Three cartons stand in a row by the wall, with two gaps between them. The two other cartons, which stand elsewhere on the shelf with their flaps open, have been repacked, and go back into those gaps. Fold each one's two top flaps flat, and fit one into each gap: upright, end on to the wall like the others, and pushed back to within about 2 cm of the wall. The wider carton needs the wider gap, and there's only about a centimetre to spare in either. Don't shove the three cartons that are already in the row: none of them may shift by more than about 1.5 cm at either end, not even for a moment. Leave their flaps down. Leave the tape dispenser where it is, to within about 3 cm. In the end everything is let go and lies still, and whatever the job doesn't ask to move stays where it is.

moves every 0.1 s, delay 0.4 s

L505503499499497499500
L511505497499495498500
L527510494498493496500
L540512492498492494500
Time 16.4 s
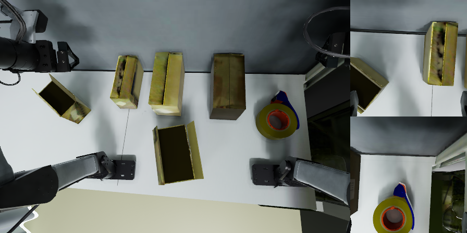C574 R597605319501590544600500496098 L419602324501589546600500498098

L554513486499490491500
L561514483499488490500
L563517477498487489500
L562518475498486488500
L557519468497485488500
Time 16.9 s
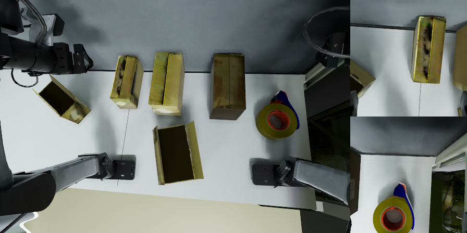C574 R597605319501590544600500496098 L430606323505590543600495499098

L554518463498485489500
L549517456498485489500
L544518452498485488500
L536519447497484487500
L530519444497484487500
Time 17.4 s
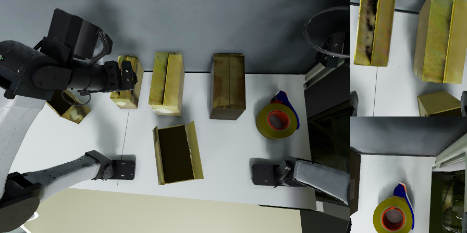C574 R597605319501590544600500496098 L460615311515591538599483501098

L523519441496485487500
L519520439496485487500
L511520444496487489500
L506519450496489491500
L502512469497491494500
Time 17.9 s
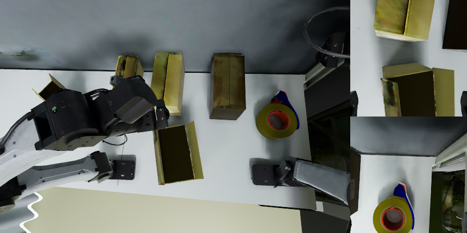C574 R597605319501590544600500496098 L480623287526591533595471506098

L500506482499494496500
L498502496501495497500
L496502502502496499500
L495502504503497500500
L495501505503498501500
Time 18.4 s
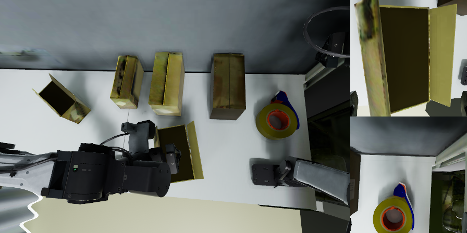C574 R597605319501590544600500496098 L487631263534590526592462509098

L495501505503498501500
L494501505503499501500
L495502504503499502500
L495502503
L497501502
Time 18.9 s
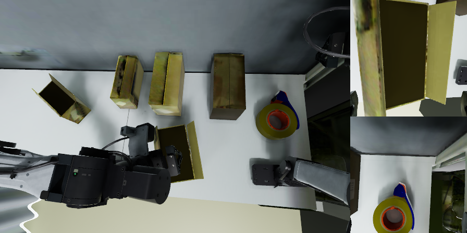C574 R597605319501590544600500496098 L488631261536589527590459514098

L497502501
L498501500
hold
hold
hold
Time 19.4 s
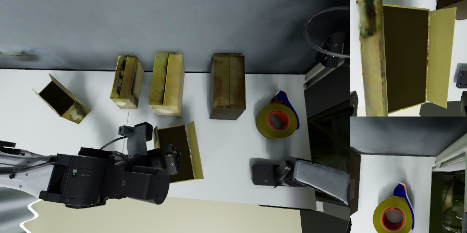C574 R597605319501590544600500496098 L487631262535589529590459514098

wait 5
L504505497496502498500
L508511493493505497500
L512521493492506496500
L515527494491506496500
L521523497493505496500
L527517499495504496500
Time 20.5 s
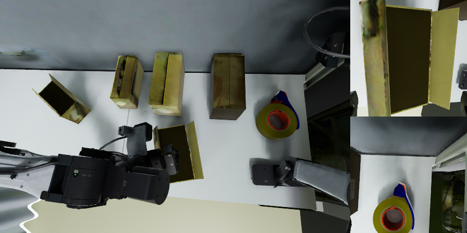C574 R597605319501590544600500496098 L486632262534589529591461513098

L536506499497503495500
L540500499498503494500
L538497500498502495500
L537494500498501494500
L525497501497501500500
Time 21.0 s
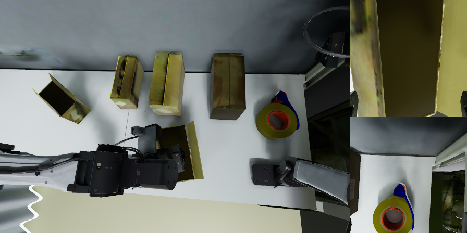C574 R597605319501590544600500496098 L491642262534591523592462513098

L514503501497501506500
L508505501498501510500
L504506499498501511500
L500508499498501511500
L497510499498501511500
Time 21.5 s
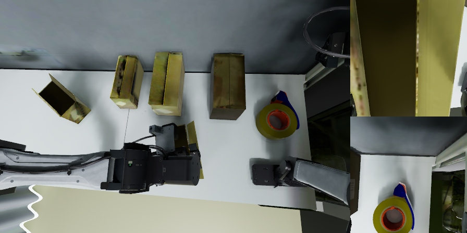C574 R597605319501590544600500496098 L501645264533592522592464514098

L501506499498501506460
L506501499498501501460
L507497499498501498460
L506496499498501498460
L506496499498501498461
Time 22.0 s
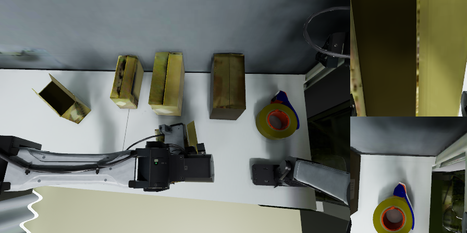C574 R597605319501590544600500496098 L502649264520596522596477514089

L506496499498501498480
L506496499498501498495
L506496499498501498500
L505497499498501498500
L503499499
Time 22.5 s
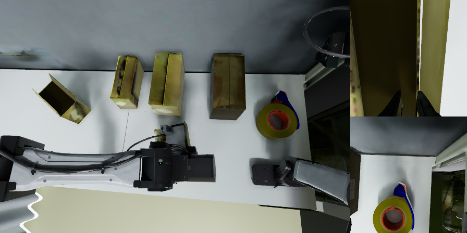C574 R597605319501590544600500496098 L502650264518596522597478514013

hold
hold
hold
hold
hold
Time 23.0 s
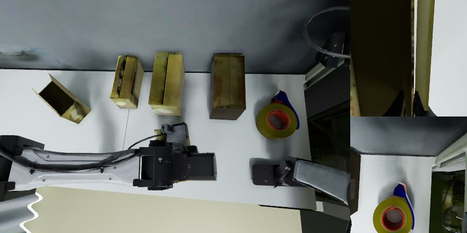C574 R597605319501590544600500496098 L504649264520596520596477514010

L500500500500500500490
L499500500500500500490
L499498501
L498496501
L509494504500501497500
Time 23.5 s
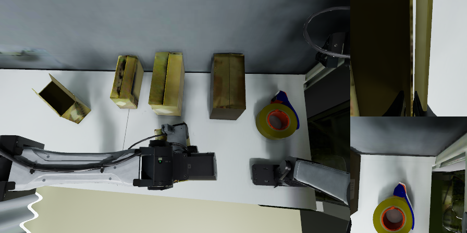C574 R597605319501590544600500496098 L504649264520596520596477513006

L519493507501503493499
L531494514501504490499
L539496519501505488499
L541497522501505489499
L540497522501505490499
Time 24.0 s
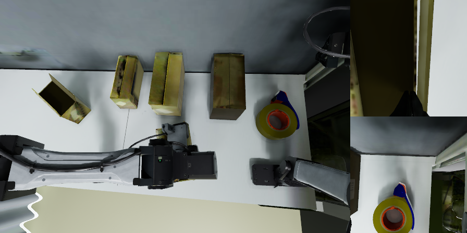C574 R597605319501590544600500496098 L505648264521596519596476513002

L535497517501505492499
L531497514501505495499
L524496510501504496499
L519496508501502497499
L512496504500501497499
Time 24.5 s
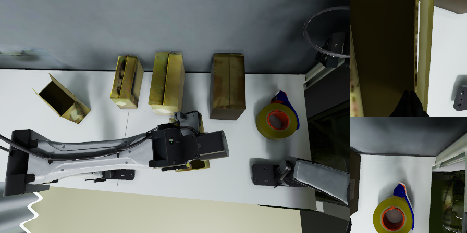C574 R597605319501590544600500496098 L516649273530593520594468511002

L508496501
L506496500
L506496500
L506496500
L506496500
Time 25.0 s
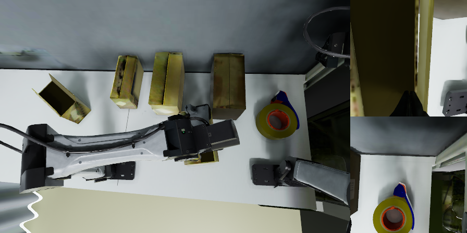C574 R597605319501590544600500496098 L522649277532593519594466509002

L505497500
L504498500
L502499500
hold
hold
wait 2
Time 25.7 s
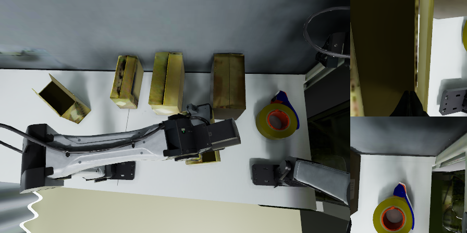C574 R597605319501590544600500496098 L523648277534592519593464508002

L502500502500502500499
L504500504500503500499
L500502508500505501499
L496504510500506501499
L492505513500507502499
L490507513500508502499
L489507513500509502499
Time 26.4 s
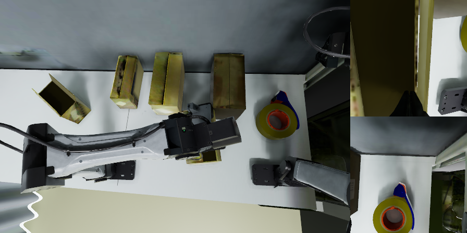C574 R597605319501590544600500496098 L524648278535592518593464507002

L489507512499509502499
L493502517500509501499
L497498521500509500499
L498499524500508501499
L499501526499508502499
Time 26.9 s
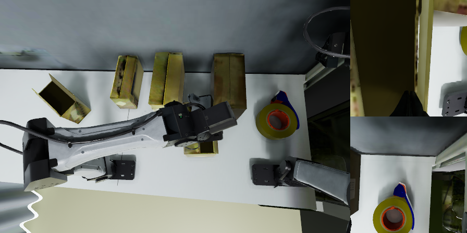C574 R597605319501590544600500496098 L523648284536592516593464500002

L498504529499506503499
L497505531498505504499
L497505534498504504499
L498505535498503503499
L498505535498503503499
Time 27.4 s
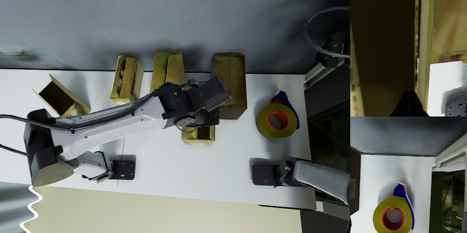C574 R597605319501590544600500496098 L522648295538592513593463494002

L499505534498502503499
L499504532498502503499
L499503530498502503499
L499502525498502502499
L500502520499502501499
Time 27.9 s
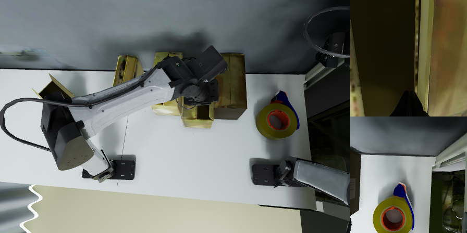C574 R597605319501590544600500496098 L523648313537592513593464493002

L500501514499501501499
L500501511499501500499
L500501506
L499501502
L499502499
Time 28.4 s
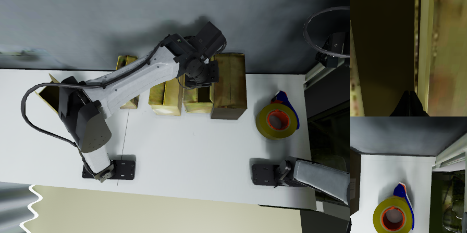C574 R597605319501590544600500496098 L524648326537592514593463493002

L499502498
L499502498
L499502498
L499502498
L499502498
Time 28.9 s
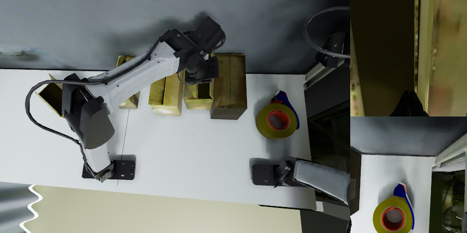C574 R597605319501590544600500496098 L524647329538592514593463493002

L499502498
L499502499
L499502499
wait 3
L497502499500499502514
L496503499500499503510
L488505499501499509515
L481506500503499515507
L476506500505500522517
L471506500506500526513
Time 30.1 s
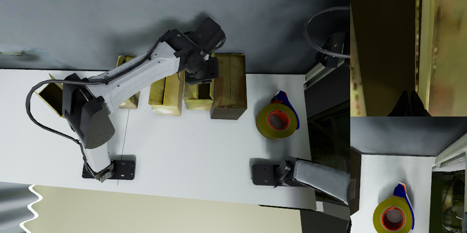C574 R597605319501590544600500496098 L524648329537592513593463492008

L473504499506501527514
L474503498505501527508
L480503500504501522507
L484504501504500517500
L488511500503500511500
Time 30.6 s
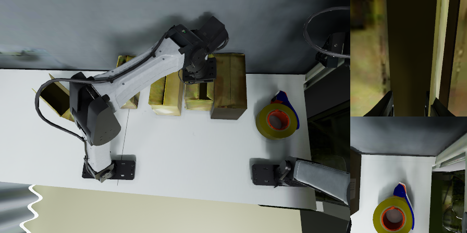C574 R597605319501590544600500496098 L519649329521597514598480493033

L493517500503500507500
L493520498502500506500
L492522496501501506500
L491505495500501506500
L489492494499500507500
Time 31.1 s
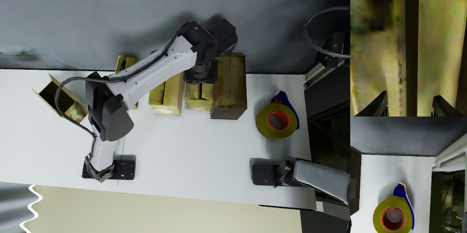C574 R597605319501590544600500496098 L516650330505598517600497492041

L490474495501499506500
L492457497503499504500
L493452490507499502518
L491457482509499503518
L490471480508499503515
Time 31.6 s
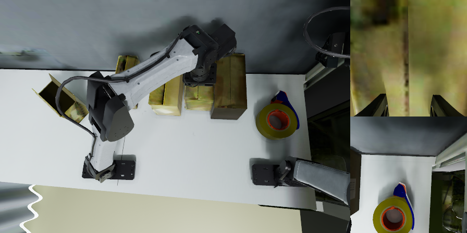C574 R597605319501590544600500496098 L515651329501599516600500491041

L491471485508500500507
L490476494507498499500
L490483498505498500500
L491490500504498502500
L491492500504498502500
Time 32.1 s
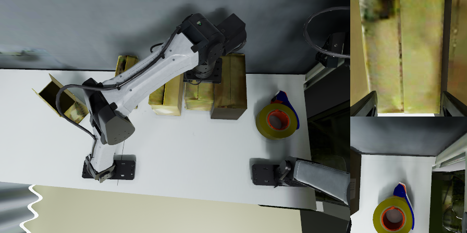C574 R597605319501590544600500496098 L517638325503598521599500490063

L492492501504498502500
L492492501504498502500
L492492501503498501500
L494493500
L496494500
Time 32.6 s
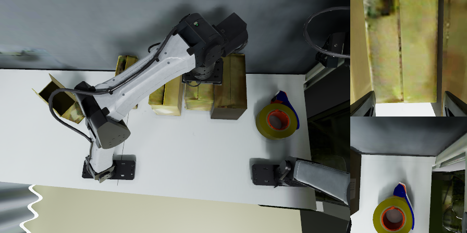C574 R597605319501590544600500496098 L516635324504597524599499490065

L499498499
hold
L501503500
L500502500
L500502500
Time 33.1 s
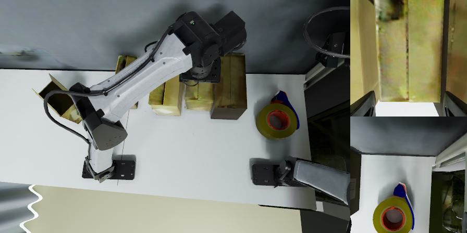C574 R597605319501590544600500496098 L514632324502596527600500492065

L501502500
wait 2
L494499502500498499500
L487497504500496499500
L469496502499492500507
L456491502498488499507
L435490498496484500510
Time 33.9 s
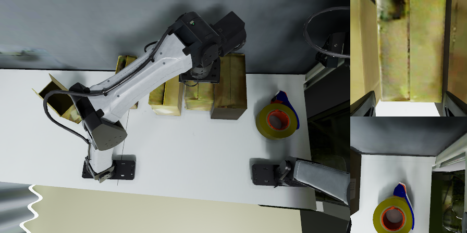C574 R597605319501590544600500496098 L514633324502596527600500492065

L424491494494481502507
L418495492493481503509
L418498492492481504506
L418502493492482505508
L419502494492484505506
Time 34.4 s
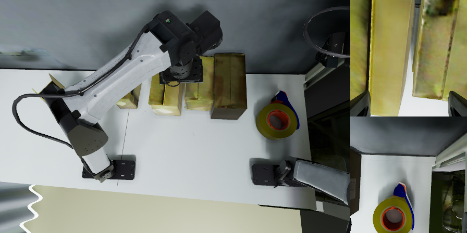C574 R597605319501590544600500496098 L496632323495597523600504505076

L417503495492484506507
L416502496492485507500
L416503496492485507505
L416503497491486508500
L416502499492486507500
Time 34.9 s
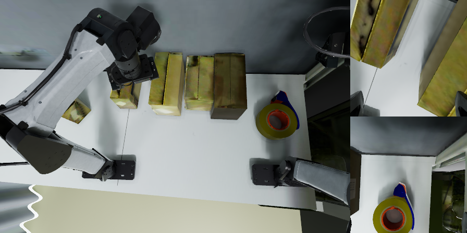C574 R597605319501590544600500496098 L461631321484598512594511533088

L416500503493486507500
L417502503493486507500
L418503505492486507500
L428504506493487506500
L438504506494488505500
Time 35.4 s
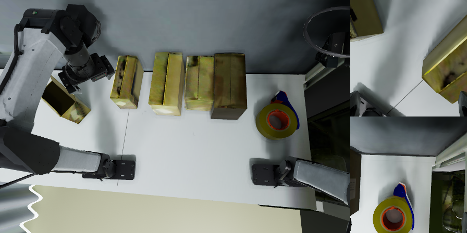C574 R597605319501590544600500496098 L425632321476597498579520558094

L460505504495493503500
L477506503495497501500
L491505502496500500500
L496503502
L498501503
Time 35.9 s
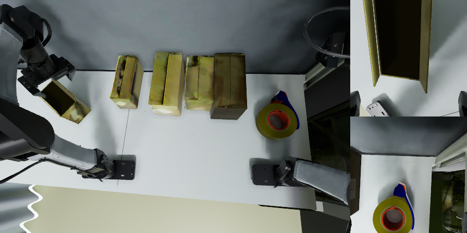C574 R597605319501590544600500496098 L396633320473595485561529573094

L498501503
L498501503
L498501502
L498502501
hold
hold
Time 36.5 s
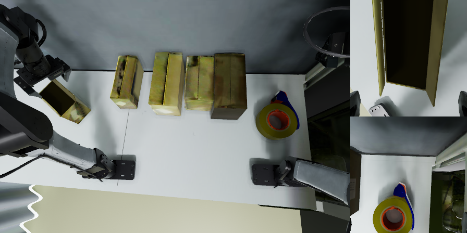C574 R597605319501590544600500496098 L391634320472594482559531575094

hold
hold
L503511497497499496500
L506523495494498492500
L503532493492497490500
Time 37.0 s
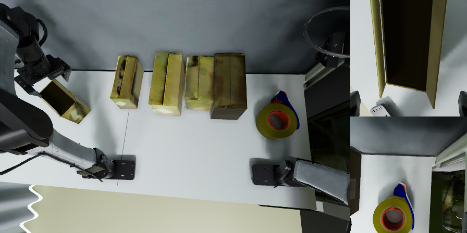C574 R597605319501590544600500496098 L390635321472594481559533574094

L500538491492496488500
L494528489497498491500
L490516488502499493500
L496510494510501490500
L502507502517501486500
L506505505523502483500
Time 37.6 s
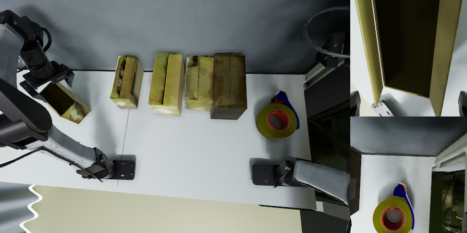C574 R597605319501590544600500496098 L389643318479594472560535572094

L507505507526502481500
L503506503521502485500
L500506501516502490500
L503505504511502494479
L507503505508501496479
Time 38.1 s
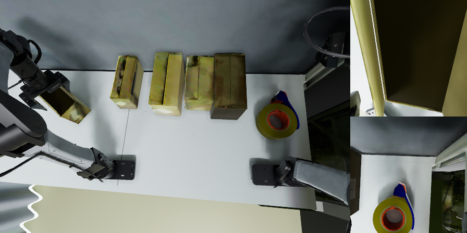C574 R597605319501590544600500496098 L386648314493598481562519576094

L507501506506501498467
L507501505505500499478
L506501504505500499467
L506501504505500499478
L505503504505500499489
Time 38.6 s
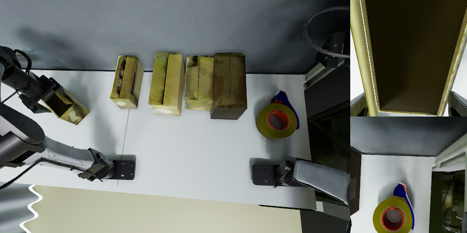C574 R597605319501590544600500496098 L385650313502600493563504578069

L505504504505500499500
L505507504505499499500
L505508504505499499500
L506509502504499498500
L507511500503500497500
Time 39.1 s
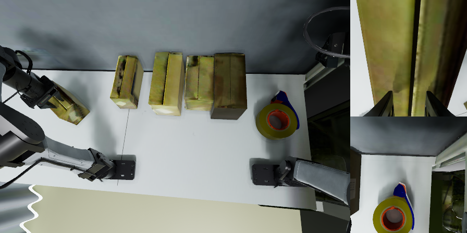C574 R597605319501590544600500496098 L385651313502600493563504578031

L508501499501500496540
L509491497499500495540
L508488499499500495540
L505484503501500496528
L505489504502500497518
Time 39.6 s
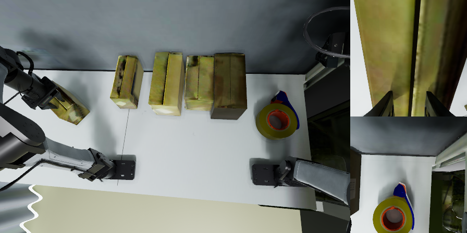C574 R597605319501590544600500496098 L385652313501600495563504578040

L507496502501500497505
L507500501501500496500
L506501501501500497500
L506501502502500497500
L506501503502500497500
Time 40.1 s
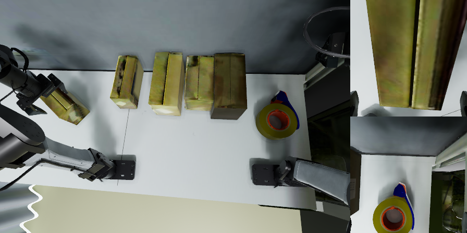C574 R597605319501590544600500496098 L385648313502600494563504578097

L505501502502499497500
L504501502
L502501501
hold
hold
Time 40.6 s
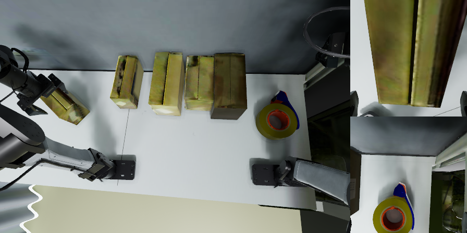C574 R597605319501590544600500496098 L386648313504600493563503578097

hold
hold
L497510500500502501500
L494520500501504501500
L493531500502505501500
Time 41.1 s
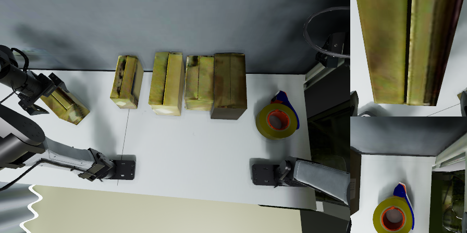C574 R597605319501590544600500496098 L387648313505600495563501578097

L493537501502505502500
L494533502502503502500
L495526503501502501500
L494514504
L494506504
L496502501501500501460
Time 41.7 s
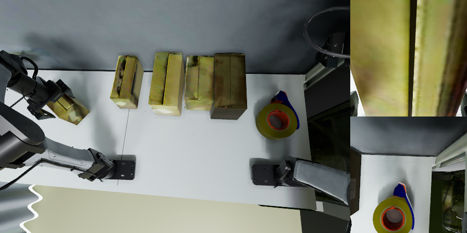C574 R597605319501590544600500496098 L387657311507600493565501576097

L499501498499500500460
L499492499499500500460
L498483500500500500460
L502477500500499501460
L505473501502497502460
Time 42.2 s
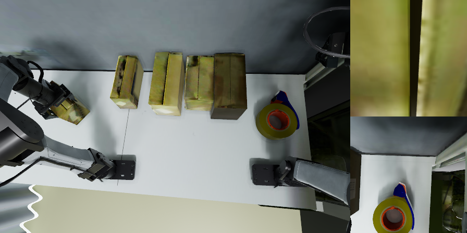C574 R597605319501590544600500496098 L387662312506600494566501575079

L518479493501495502490
L530484485500493501490
L546487476500491501490
L557489468499488500490
L564488465499486500490
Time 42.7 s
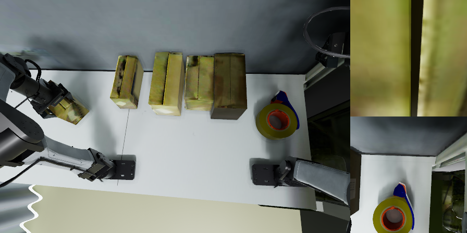C574 R597605319501590544600500496098 L387659311507599493565501576076

L566487465500484501490
L567491464499484501490
L566496462498484501490
L565499461498487501490
L562500461498490501490
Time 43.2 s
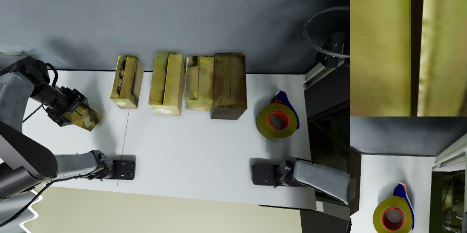C574 R597605319501590544600500496098 L408655302506600493559502580076

L554499464499498501490
L546499467499504501490
L535498474500513501490
L528498479500520501490
L525496485502530500490
